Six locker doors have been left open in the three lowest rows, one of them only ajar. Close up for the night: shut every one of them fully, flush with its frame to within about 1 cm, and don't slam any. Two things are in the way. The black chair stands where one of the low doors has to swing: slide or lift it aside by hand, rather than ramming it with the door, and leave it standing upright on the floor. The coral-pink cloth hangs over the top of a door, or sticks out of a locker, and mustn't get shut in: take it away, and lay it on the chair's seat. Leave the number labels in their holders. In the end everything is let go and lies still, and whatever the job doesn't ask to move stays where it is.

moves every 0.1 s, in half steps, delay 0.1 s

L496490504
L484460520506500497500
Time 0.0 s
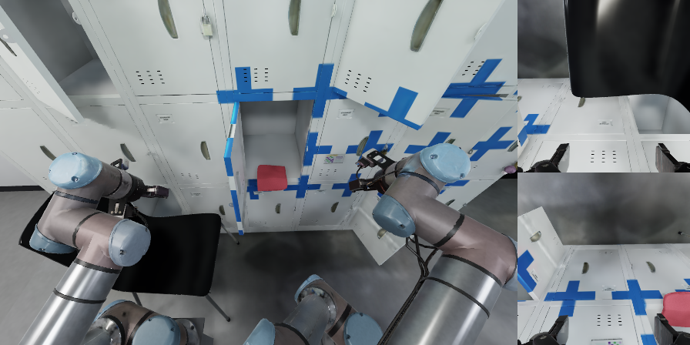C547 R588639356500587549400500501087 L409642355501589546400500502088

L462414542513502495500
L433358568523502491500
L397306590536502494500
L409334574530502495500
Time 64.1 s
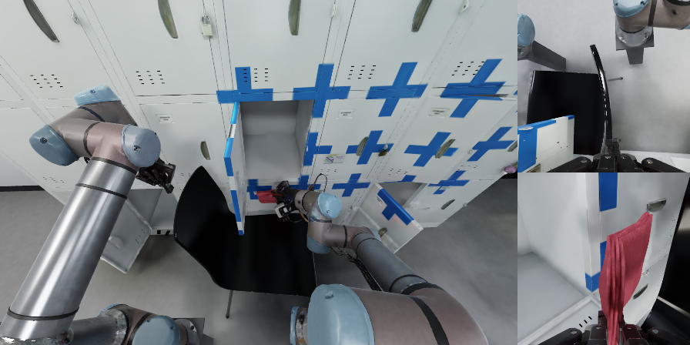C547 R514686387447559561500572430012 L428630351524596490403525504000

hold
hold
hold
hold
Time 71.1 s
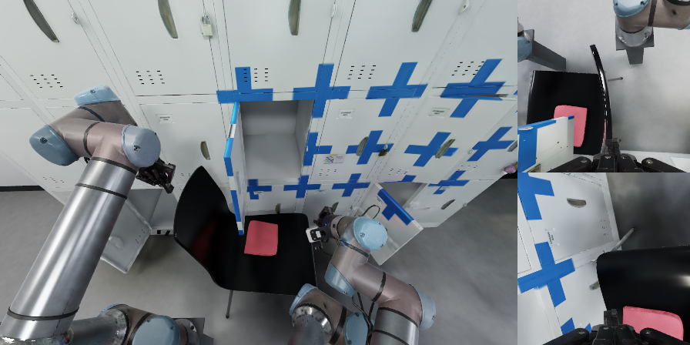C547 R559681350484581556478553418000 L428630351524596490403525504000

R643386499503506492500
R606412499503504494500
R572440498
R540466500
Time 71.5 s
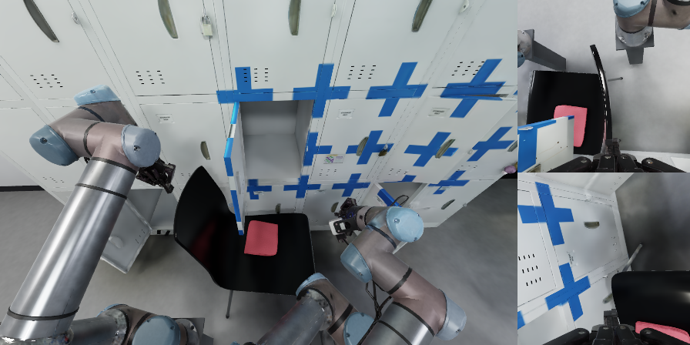C547 R575669350488581557478554419000 L428630351524596490403525504000

R520482500
R508490501
R504494500
hold
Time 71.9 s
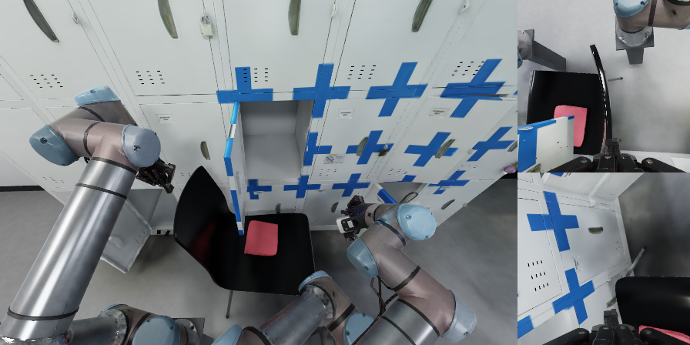C547 R577666350489581558478555419000 L428630351524596490403525504000

hold
hold
hold
hold
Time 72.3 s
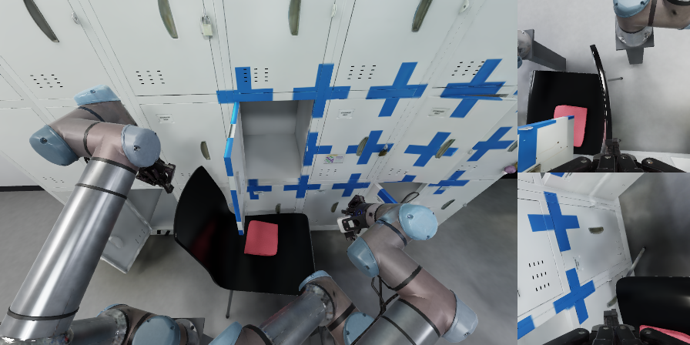C547 R577666350489581558478555419000 L428630351524596490403525504000

R502498504500502502500
R518490516501506506500
R542474534503514510500
R572458555504522516500
R607444577506530521500
R642434599507538527500
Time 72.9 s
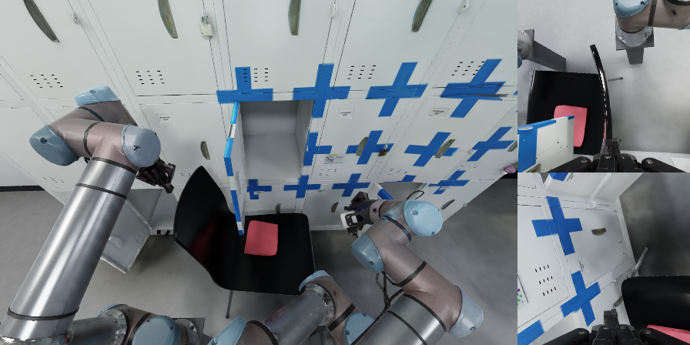C547 R581663353489580559472555421000 L428630351524596490403525504000

R678432618510546533500
R712436634512552539500
R672454606509540531500
R697464613510544535500
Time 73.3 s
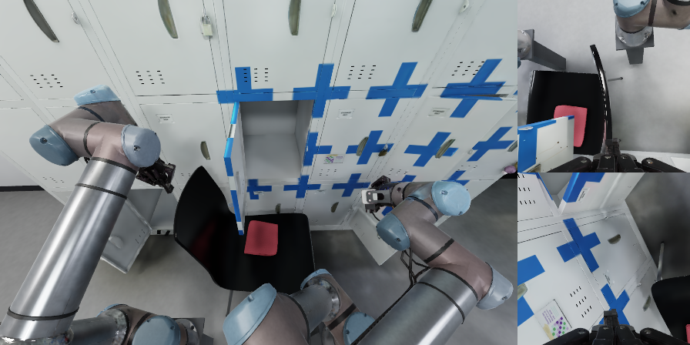C547 R604654368490575565449552432000 L428630351524596490403525504000

R722478619510546539500
R681488595510538533500
R712502604510542537500
R737522609513546543500
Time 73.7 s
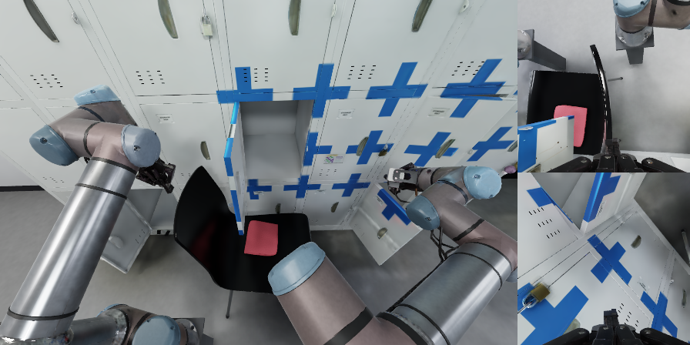C547 R624651380490572569433547443000 L428630351524596490403525504000

R695524588510536535500
R721544591512540539500
R737566591513542543500
R691560570510534533500
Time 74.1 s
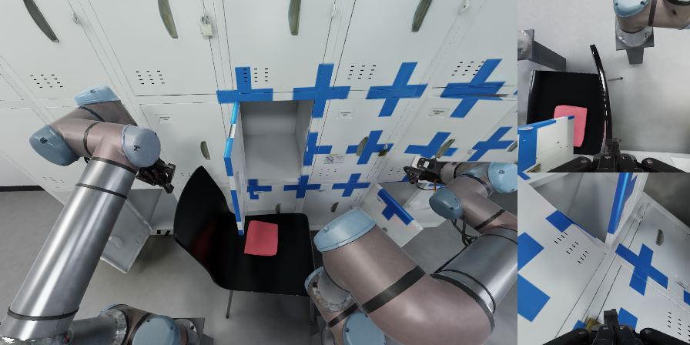C547 R650654391491567574417537457000 L428630351524596490403525504000

R709580570510536539500
R714600565510538541500
R724622562513540543500
R676602547510530535500
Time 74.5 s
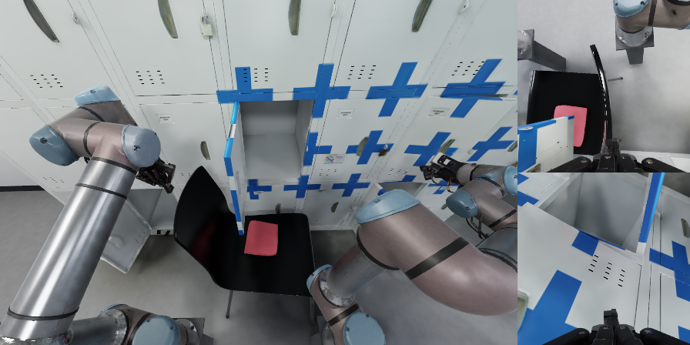C547 R675663400493562578407524473000 L428630351524596490403525504000

R667610538510530533500
R650612532509526531500
R640612525509524531500
R621604519509522527500
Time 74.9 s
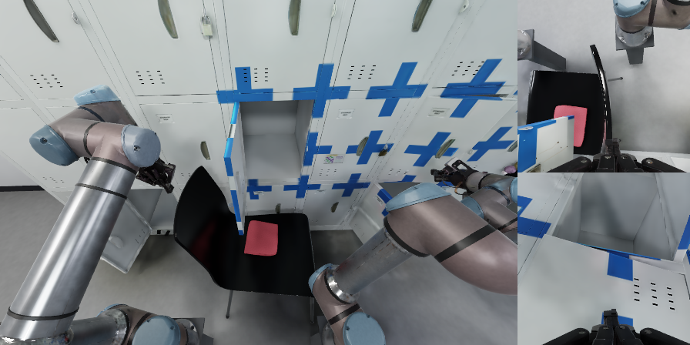C547 R697676406495558582402511486000 L428630351524596490403525504000

R590582514506516521500
R559558508503512514500
R535536504501506508500
R518520502
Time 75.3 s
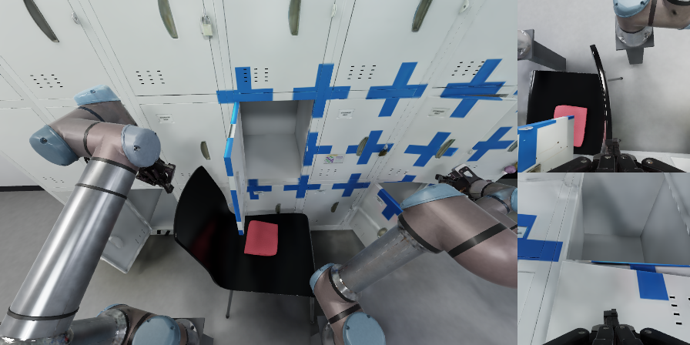C547 R708686408495555584400501494000 L428630351524596490403525504000

R510512501
R506508499
R502506500
R502504500
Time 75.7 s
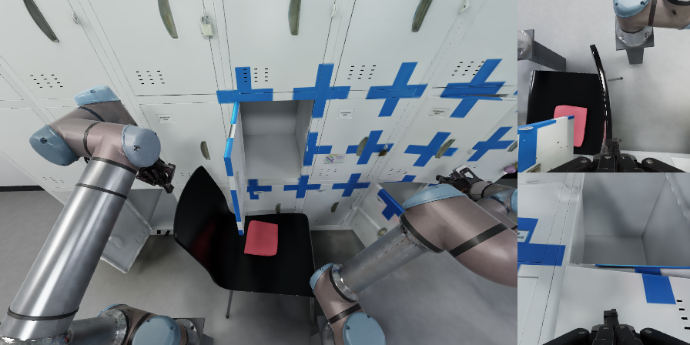C547 R710687408496555584400500494000 L428630351524596490403525504000

hold
hold
L509498511504504496500
L534496539513516487500
L573490579527534475500
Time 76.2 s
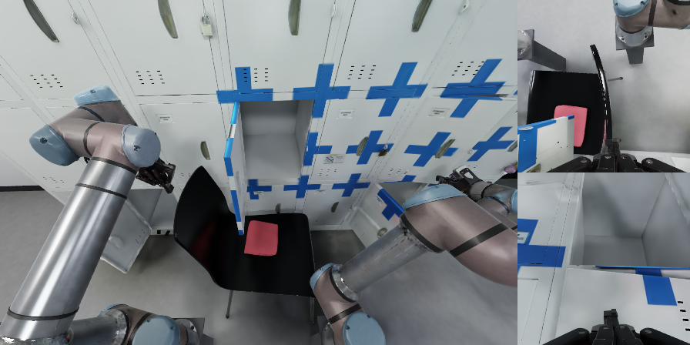C547 R710688408495555584400500494000 L429630351525596491403525505000

L616482620544554463500
L653470650561572453500
L677458666575586446500
L687446663583592445500
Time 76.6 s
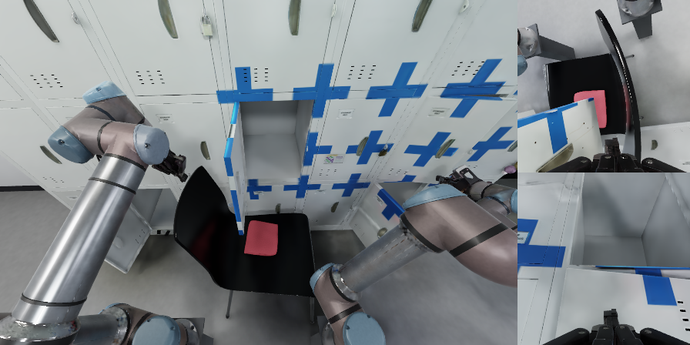C547 R710688408495555584400500494000 L443627366540592502413537533000

L679440646585590449500
L658442618580580457500
L620454584563562467500
L580470552544542479500
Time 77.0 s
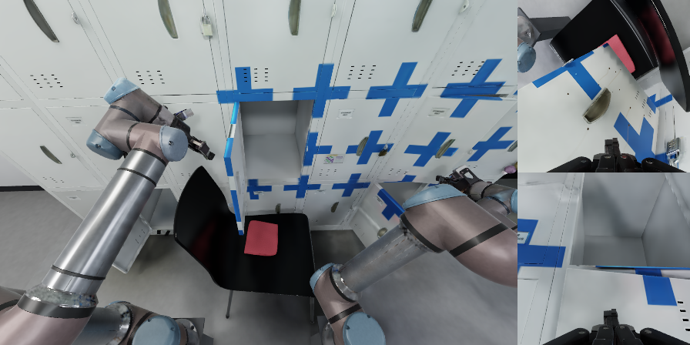C547 R710688408495555584400500494000 L462621382559580512437536569000

L547482529525524487500
L526492515513514495500
L513498507506506497500
L506500503
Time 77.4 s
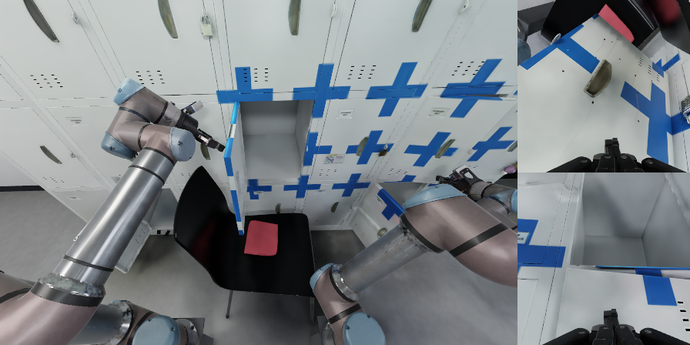C547 R710688408495555584400500494000 L469618386566574515450529581000

L504502502
hold
hold
R500502502 L512502499502496498500
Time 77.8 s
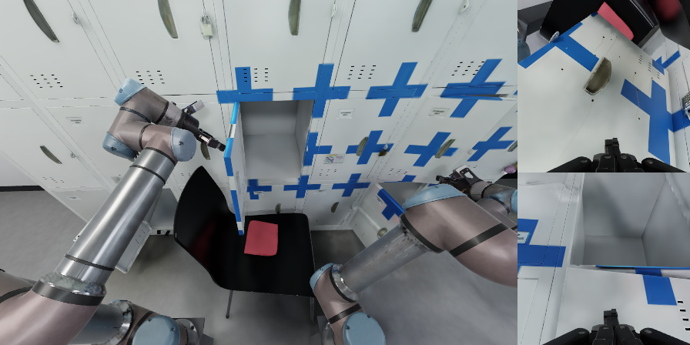C547 R710688408495555584400500494000 L470618387566573515450528582000

R500502504 L524502495502494498500
R501502506 L534500494504490498500
R501502508 L539498492506488495500
R501502510502500500500 L543498491506486495500
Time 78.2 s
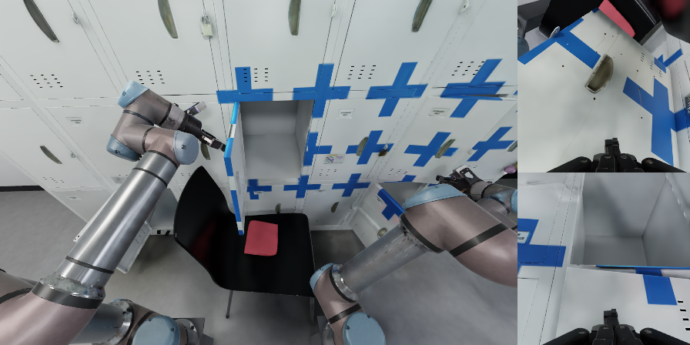C547 R710687408496555584400500495000 L473618387567572517449528581000

R503504510 L545498489506486495500
R503504510 L545498489506486495500
R501502508 L539496490506488495500
R501502510 L539496492506488495500
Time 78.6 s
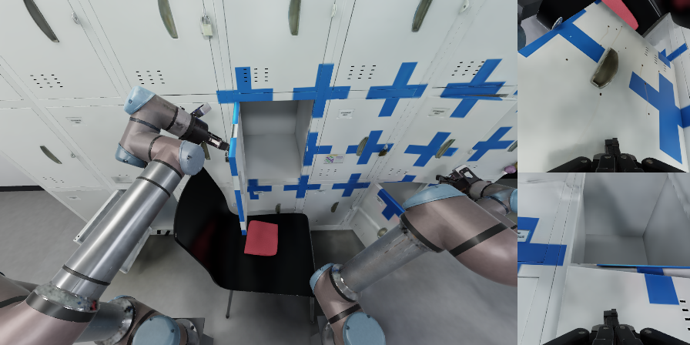C547 R711688409496554584400501495000 L478618386567571522445527579000

R501502510 L540496494506488497500
R501502510 L544496495508488497500
R503502510 L546496497508488497500
R503502510 L546496497508488497500
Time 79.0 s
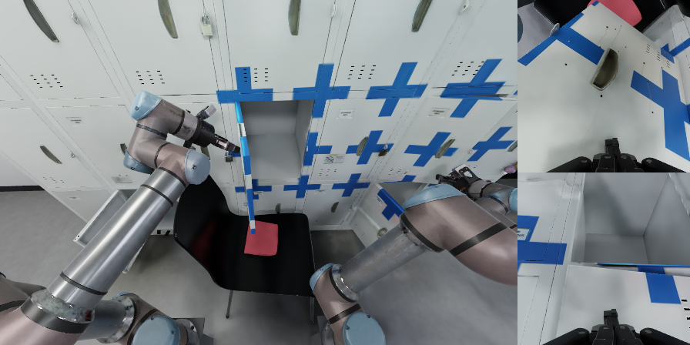C547 R711688410496554584400501495000 L483618385567570527442526577000

R503502510 L548496499508486495500
R503502510 L548496497508486495500
R501504510 L538496498506488495500
R501504510 L538496500506488497500
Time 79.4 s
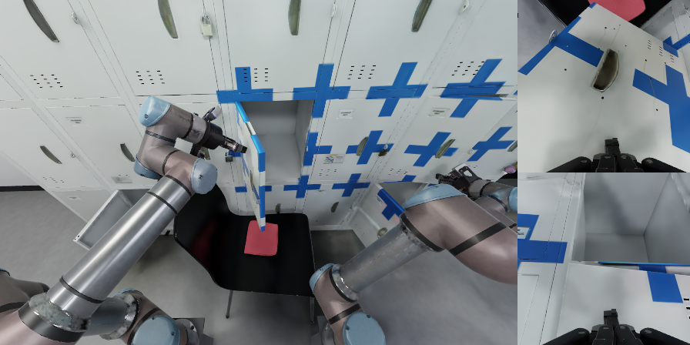C547 R711687410496554584400501495000 L489618385566568533438525575000

R501504510 L538496502506490497500
R503504510 L541496504506488497500
R503504510 L543496505506488497500
R503502510 L545496507506488497500
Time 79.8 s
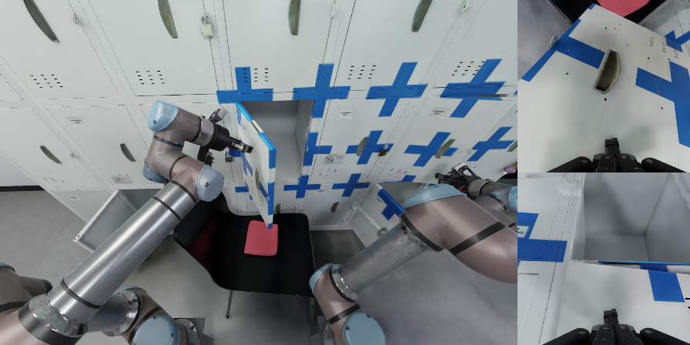C547 R711687412496554584400501495000 L494618386565566538435523572000

R503502510 L545496507506488497500
R503502510502498500500 L547496507508488497500
R503504508 L537498506506490497500
R503504508 L537498508506490499500
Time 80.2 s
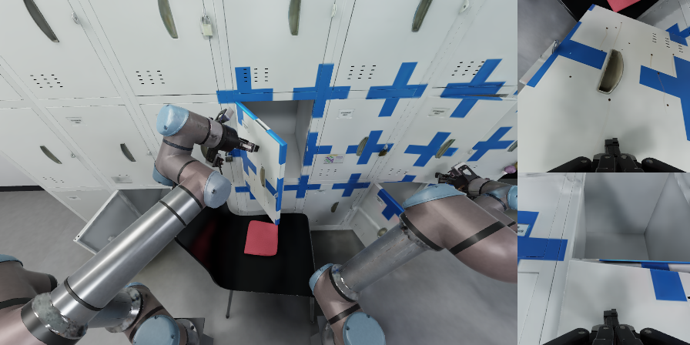C547 R712688412496554584400501494000 L500618386564564543431522569000

R501502508 L538498512506490499500
R503502510 L540498514506488499500
R501502510 L544500515506488499500
R503502510 L544500517506488499500
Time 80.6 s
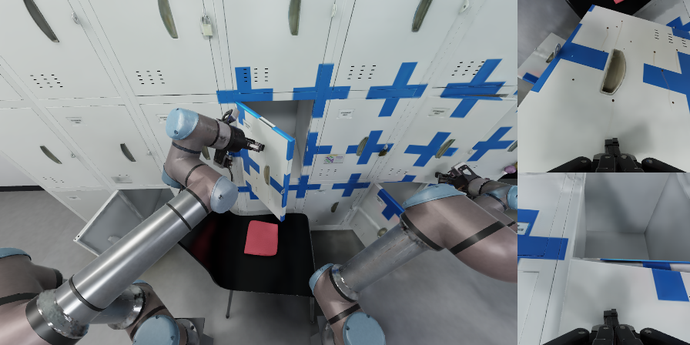C547 R712688413495553584400501494000 L505618388562563547429521567000

R501502510 L544500517506488497500
R503502512 L544498517506488497500
R501502510 L536498514504490498500
R501502510 L536498516504490500500
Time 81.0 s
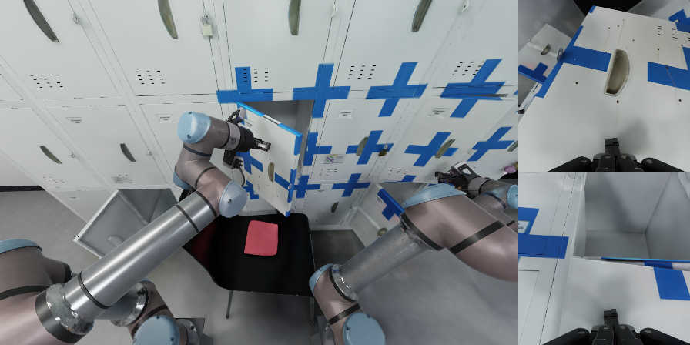C547 R713688414495553585400501494000 L510618390560561551426520564000

R501502510 L536496518506490499500
R501502510 L538494520506490499500
R503502510 L539494524506490499500
R503502512 L541494524506488499500
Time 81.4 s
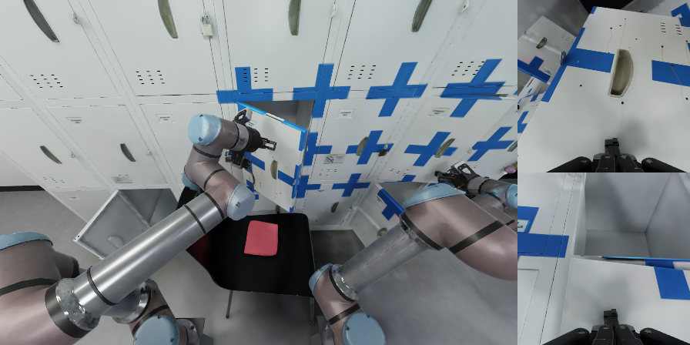C547 R713687415495553585400501494000 L514618391558560554424518562000

R503502512 L541496526506488499500
R503504512 L541496526506488499500
R501504510 L534496520506490499500
R501504510 L533496523506490499500
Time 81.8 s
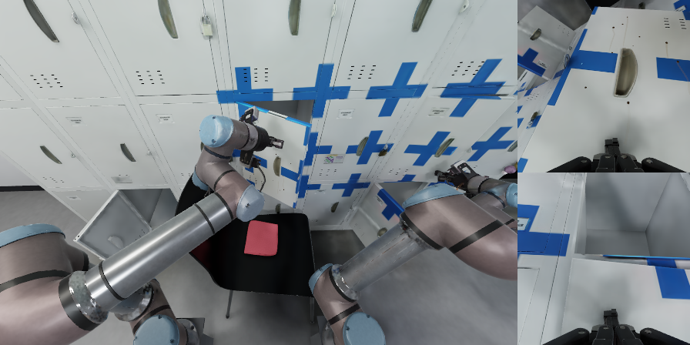C547 R713687416495553585400501494000 L519618395556559559420517558000

R501504510 L533494525506490499500
R501504510 L533494527506490499500
R503504510 L535494530506490499500
R503502510 L535496530506490499500
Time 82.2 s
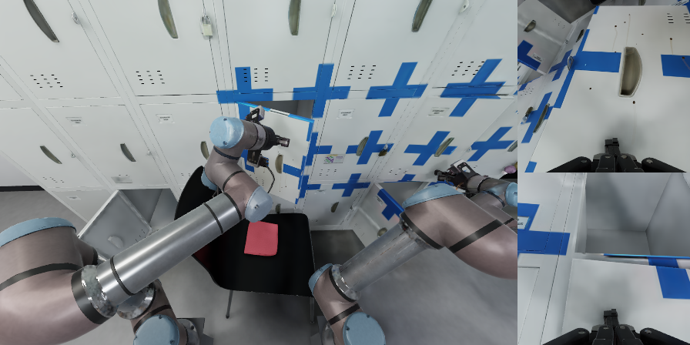C547 R713687417495553585400501494000 L523618397553558562419516556000

R503502510 L538496532506490499500
R503502512 L538496532506490499500
R501502510 L529496525504492500500
R501504510500498502500 L529496527504492500500
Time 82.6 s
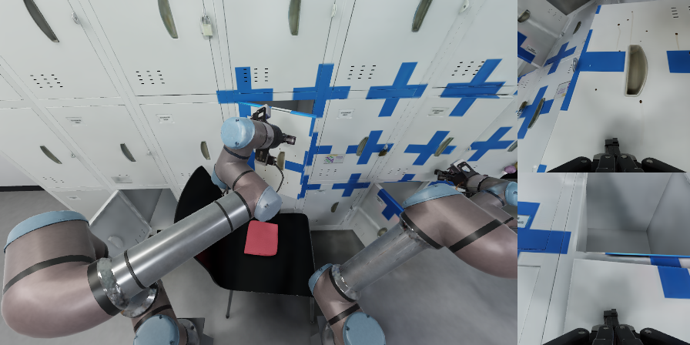C547 R714687418495553585400501494000 L528618401551556566416514553000

R501504510 L527494529504490500500
R501504510 L528494533506490499500
R501504510 L530494535506490499500
R501502512 L530496537506490501500
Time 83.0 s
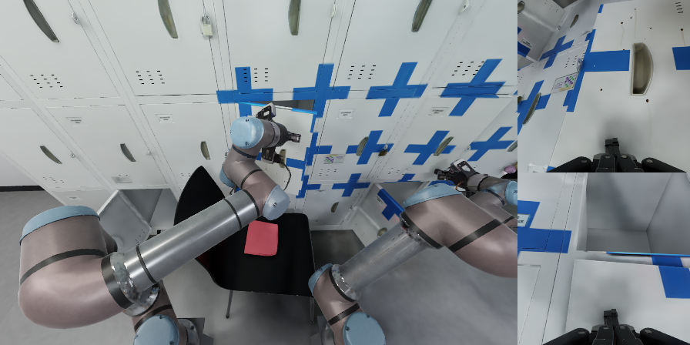C547 R714688418495553585400501494000 L531618404549555568415513550000

R501502512 L530496537506490501500
R501502512 L530496537506490501500
R501502510 L526496531504492500500
R499502510 L521496530504492500500
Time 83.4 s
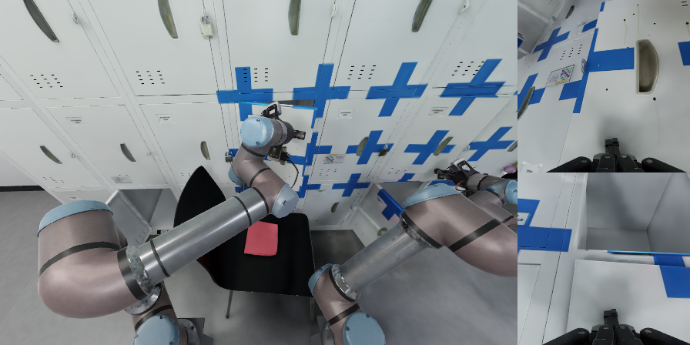C547 R715687419495553585400501493000 L535618409545553571412511547000

R499504508 L519496528504494500500
R499504508 L517496528504494500500
R499504508 L515496527504494500500
R499504508 L513494525502494500500
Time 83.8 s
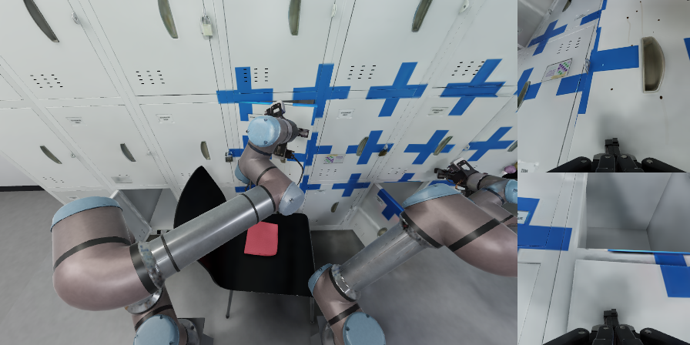C547 R715687420495553585400500493000 L538618412544552573411511545000

R499504508 L513494523
R501502508 L510494521502494500500
R501504508 L508496519
R501504506 L508498517
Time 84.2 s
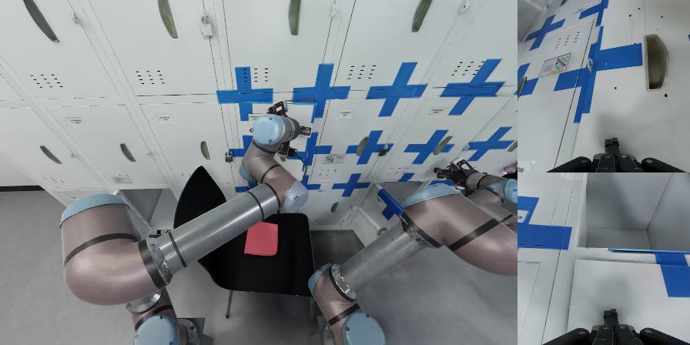C547 R715687420494553585400500493000 L539618414542552574411511544000

R501504506 L508498515
R499504506 L506498515502496500500
R499504506502498500500 L505496513
R498504504 L503496514
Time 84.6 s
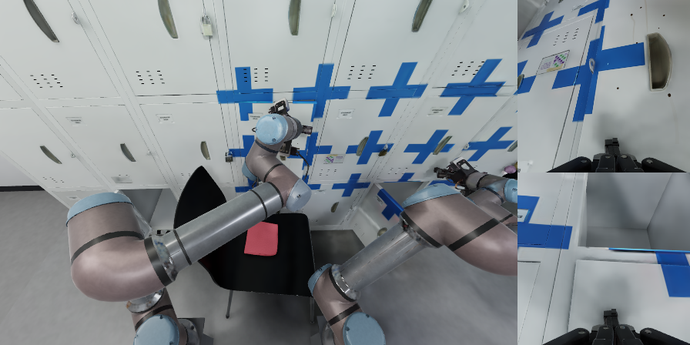C547 R715687421494553585400500493000 L541618416541552575410510542000

R498502504 L503496512
R498502504 L503496510
R498502504 L503496510
R498502504 L503496510502498500500
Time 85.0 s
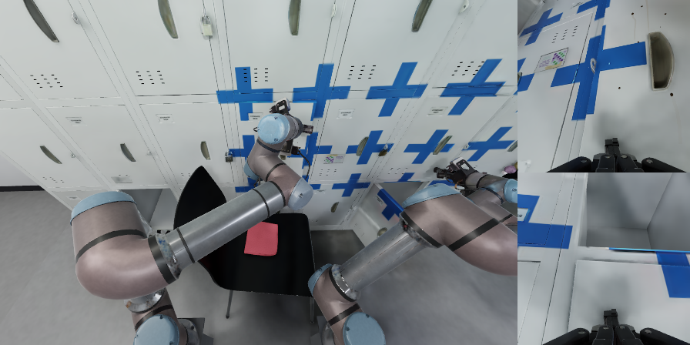C547 R715688421494553585400501493000 L541618417541551576410510542000

R498502504 L501496510
R498502504 L501496510
R499502506 L501496510
R499502506 L501496510502496500500
